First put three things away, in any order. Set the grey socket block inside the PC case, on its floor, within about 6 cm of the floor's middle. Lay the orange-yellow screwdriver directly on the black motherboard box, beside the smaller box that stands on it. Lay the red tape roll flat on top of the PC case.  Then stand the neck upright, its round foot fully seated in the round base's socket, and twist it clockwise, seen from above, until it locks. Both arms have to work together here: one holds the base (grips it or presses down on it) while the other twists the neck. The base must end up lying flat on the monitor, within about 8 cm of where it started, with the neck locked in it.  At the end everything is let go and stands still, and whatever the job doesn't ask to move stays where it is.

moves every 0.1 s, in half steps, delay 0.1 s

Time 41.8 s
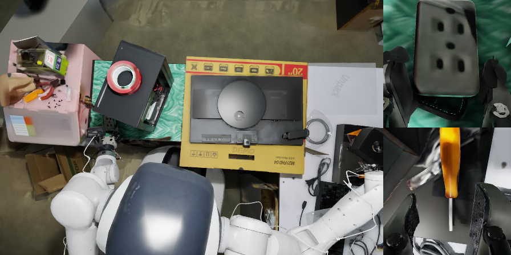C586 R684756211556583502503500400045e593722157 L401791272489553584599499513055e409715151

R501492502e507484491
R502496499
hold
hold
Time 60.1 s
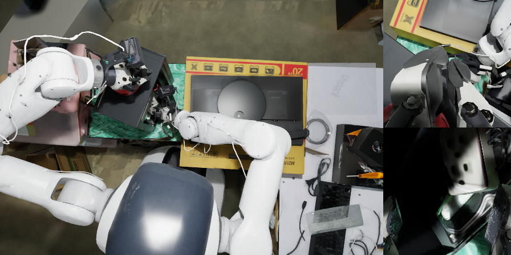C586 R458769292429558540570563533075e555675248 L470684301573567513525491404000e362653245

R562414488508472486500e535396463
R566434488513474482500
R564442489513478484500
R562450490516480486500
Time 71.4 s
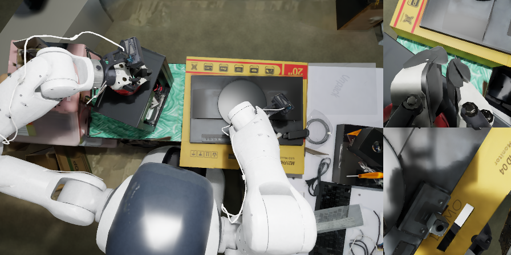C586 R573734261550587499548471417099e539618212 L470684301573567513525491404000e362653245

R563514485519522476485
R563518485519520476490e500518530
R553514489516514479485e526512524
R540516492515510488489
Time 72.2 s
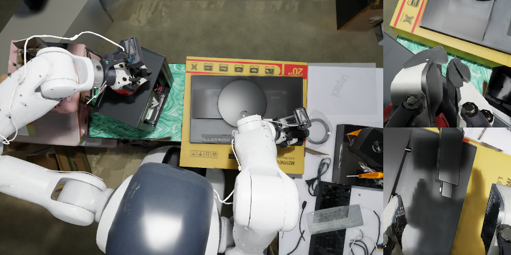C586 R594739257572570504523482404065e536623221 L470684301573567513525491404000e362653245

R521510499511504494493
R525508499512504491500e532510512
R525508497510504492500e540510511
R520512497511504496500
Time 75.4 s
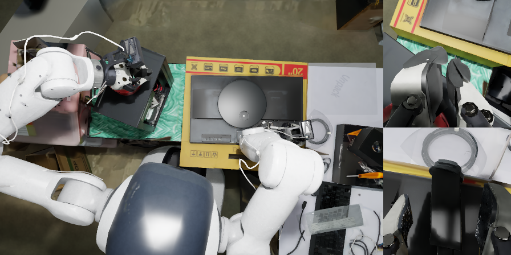C586 R609750256584552512515499401056e555639234 L470684301573567513525491404000e362653245

R502514499
R502510499501500497500
R504510500e517516506
R504512499499500496500e521518505
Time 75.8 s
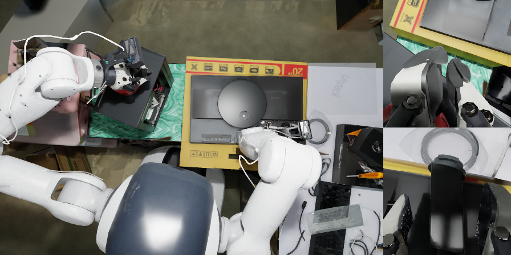C586 R610754256585551512515499401056e555643237 L470684301573567513525491404000e362653245

R501514497
R501514497499500498500
R502508499499500498460
R502506499499500498460
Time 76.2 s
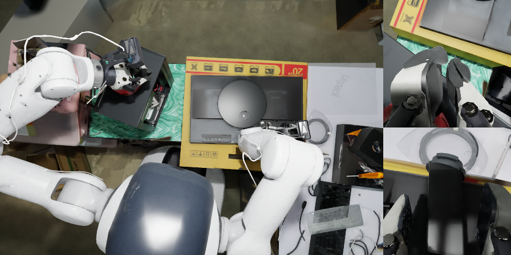C586 R610756256586549512515498401056e558645238 L470684301573567513525491404000e362653245

R502502499500500500460e512504498
R499502498500500500470e512502498
R499502498500502500470
R499502498500500500470
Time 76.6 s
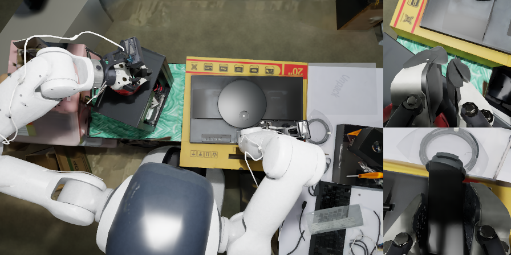C586 R610756256587549512515498401031e559646238 L470684301573567513525491404000e362653245

hold
hold
hold
hold
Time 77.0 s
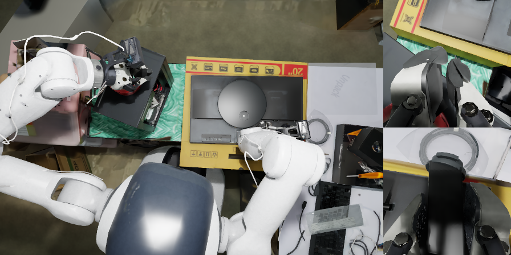C586 R610756256587549512515498401031e559645237 L470684301573567513525491404000e362653245

R494472502498498507490 L516510498497500499500
R491444505499496513490 L533522498495500498500
R492426514502496512490 L538530494
R487434518501492521490 L544534492494500500500
R478442521500488530490 L553538493494498500500
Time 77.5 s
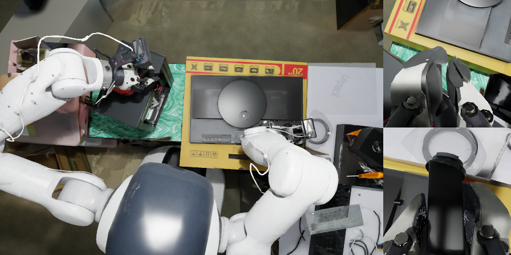C586 R608748257581558513519497402031e560634228 L476688301575566512526489404000e365651248

R478442521502490533490 L557542492494498500500
R475448520500490534490e539452394 L558542489494500500500
R473452520497490533490e541468404 L558542489
R470458524498490535490 L560540490496500500500
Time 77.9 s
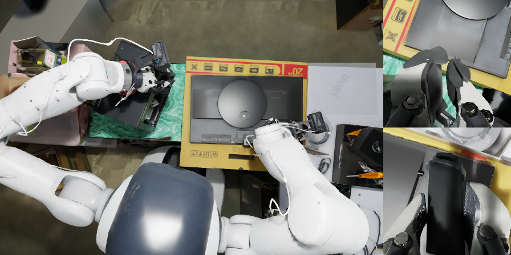C586 R601739260562577517528499404031e566623208 L488695300575565511527485405000e372646254

R467460527500490534490 L558540489
R465464526498492535490 L558540489496500501500
R460470525495492534490 L559540491
R459474528495492534490e508500480 L559540491496500500500
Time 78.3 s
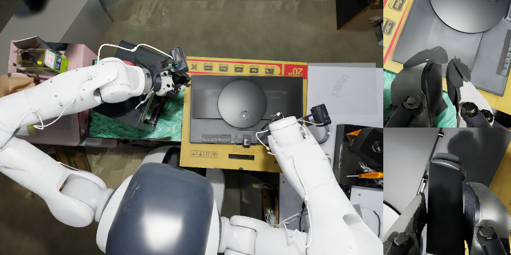C586 R593733264538591517534503406031e573621196 L500703299575565510528483406000e381644261

R457478527495490534490e498498494 L557542492
R460480523495492532490 L557542492
R457486522493492533490 L557542492498500501500
R451492524494492534490e499506522 L557542492496500500500
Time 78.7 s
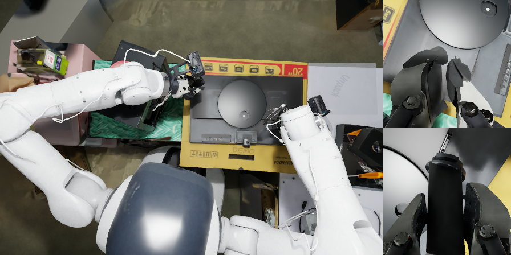C586 R583730268513598514540508409031e575622194 L511710298576565509528481406000e392643268

R451496523492492535490e489504534 L557542492
R458500520490492531490 L557542492
R462506518491494529490 L556542490497500499500
R462508518493494528490 L556544490
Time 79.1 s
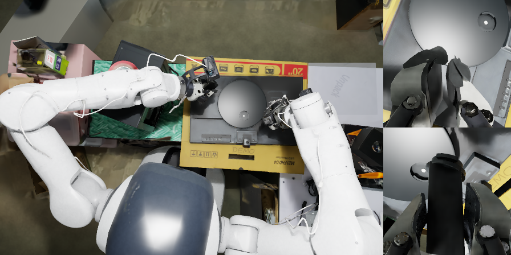C586 R571730272486599507543512410031e576625200 L522718297576564509528479406000e403646274

R471508515494494524490e495512538 L555544492496500500500
R477510513494494519490e489510538 L557544492
R485512510493496515490 L555542492
R484514508493496515490 L554542491
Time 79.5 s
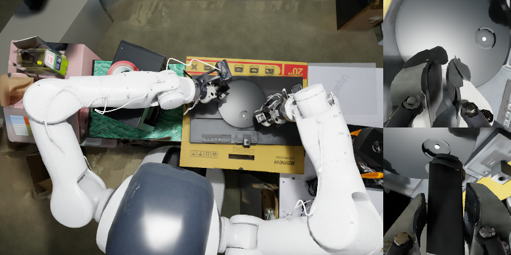C586 R564731274469595501544516412031e577628207 L533727296576564508529477407000e415651278

R480514510495496517490 L544536492497500499500
R480516510494496517490 L536530493
R484518508493498515490 L528522496
R485520510495498515490 L526518495
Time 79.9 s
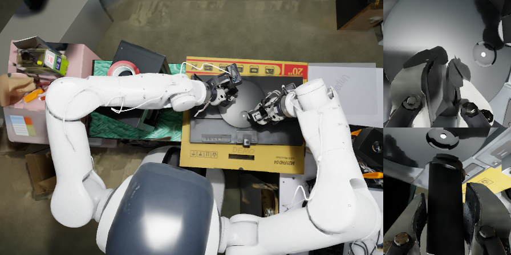C586 R560735275458590495545516412031e579634213 L542734295577564507529476407000e423655280

R484522508495496515490 L522518496498500501500
R486522507495496515490 L522518496
R491524505495498510490 L522518496
R496526506496500508490 L523518494497500499500
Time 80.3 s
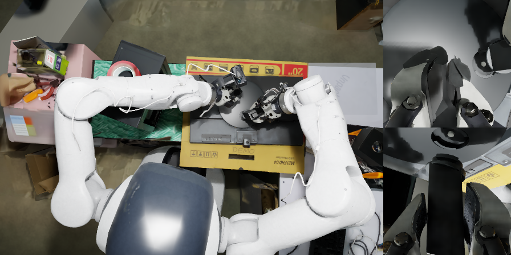C586 R557739276448585491545518413031e581639218 L546737294576564507529476407000e428658280

R497514503 L524518495
R501504502 L522520496
R501498504 L515512494
R501498504 L512510493e519494495
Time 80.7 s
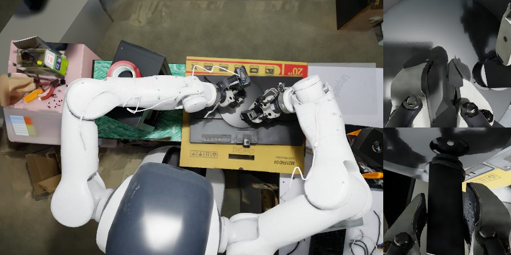C586 R556742276446584489545517412031e582642220 L550741294577564507529475408000e432661280

L514512497e523494494
L512514498
L506508500
L505508496
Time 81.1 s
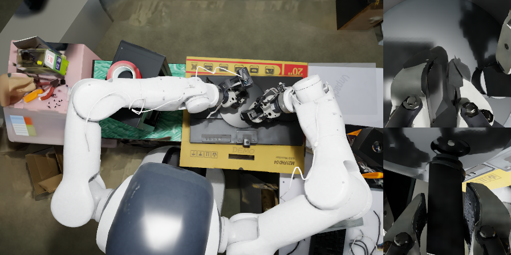C586 R556742277446584489545518412031e582642220 L552742294577564507529475408000e435661280

L503510497
L505512496
L505514496e515494494
L505512496e517492494
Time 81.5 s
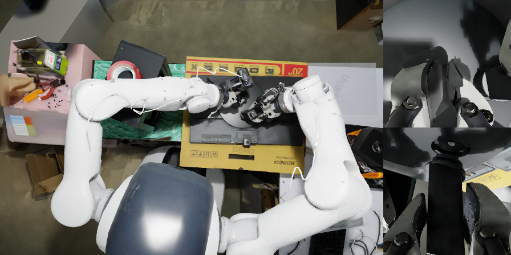C586 R556742277446584489545518412031e582642220 L552744294577564507529474408000e436662280

L501508497
hold
hold
hold
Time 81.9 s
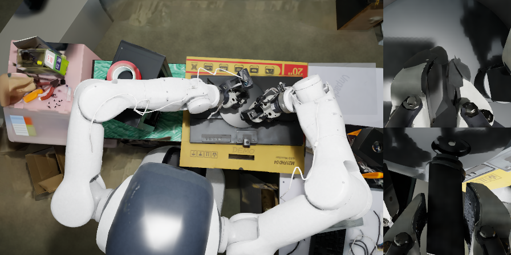C586 R556741277446584490545518412031e582642220 L553745294577564507529475408000e438661279

R502506499502496499490 L501508497
R503512501502494499490 L501516497
R502518499 L499522498
R501520497 L499522498
R499512498 L499514498
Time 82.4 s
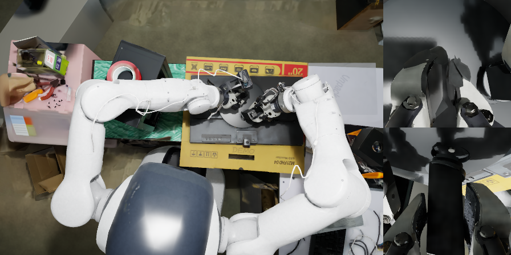C586 R557744277447584489547519414031e582643221 L553748293577564507529475408000e439662279

R499510498 L499512498e513494495
R500512500 L499512498e515492494
R499514498 L500514500
R499508498 L501508502
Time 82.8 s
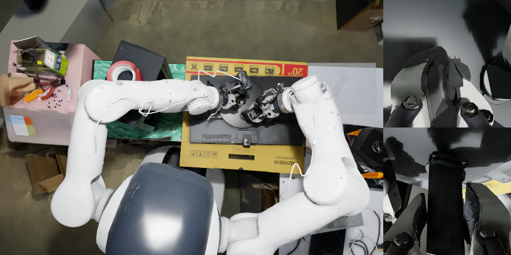C586 R557746277447584489547519414031e582644222 L553751293577564506529475408000e441662279

R499508498 L500508500
R499512498 L499510498
R501514497 L499512498
R503516497 L501512497e513494495
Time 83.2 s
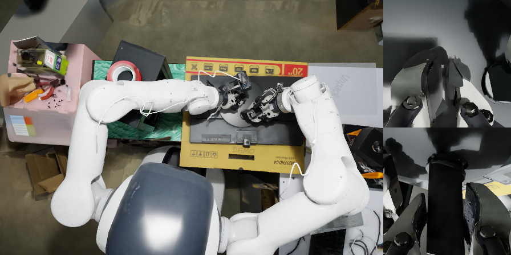C586 R556746278446584490547519414031e582645222 L553752294577564507529475408000e441663279

R502516495 L499510496e513492495
R502516495 L494510496
R502512495 L494510496
R500504496 L494510496
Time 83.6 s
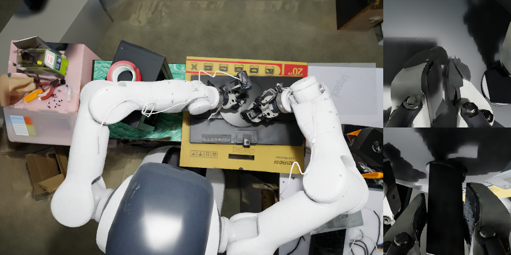C586 R557748278446584490547519414031e583646222 L553752294577563507529475408000e443662278

R500504496 L494510496
R500504496 L495510498
R500504496 L495510498
R500504496 L495510498
R500502496 L495510498
R501502497 L495510498
L495510498
L495510498
L495510498
L495510498
R501500497500514500490 L495510498
R500500496502528499490 L495510498
R502500493502534499490 L495510498
R500500494502534499490 L495510498
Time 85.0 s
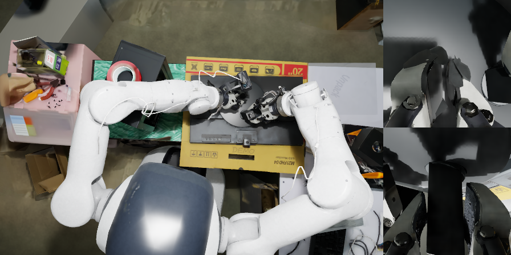C586 R556748277446584495538519409031e584645220 L554752294578563507528475408000e443662278

R500500494500534500490 L495510498
R500498494500534500490 L495510498
R500498494502534499490 L495510498
R500500494502534499490 L495510498
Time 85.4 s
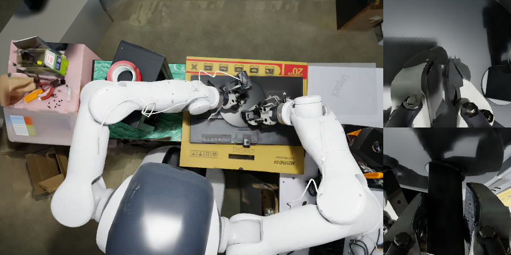C586 R556748276447584510511519402031e587641212 L554752294578563507528475408000e443662278

R500500494500532500490 L495510498
R500500494500532500490 L495510498
R499500492500534500490e508488465 L495510498
R499500492499534498490e508488465 L495510498
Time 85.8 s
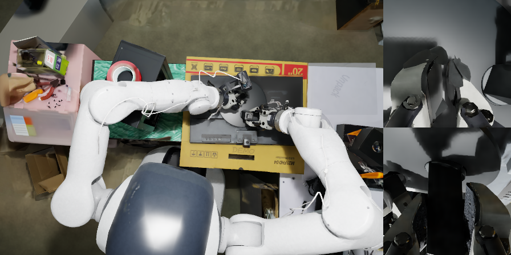C586 R556748276450584522490519402031e588638206 L554752294578563507528475408000e443662278

R499500492499534498490 L495510498
R497500492500534500490 L495510498
R497500492500534500490 L495510498
R498500494499534498490 L495510498
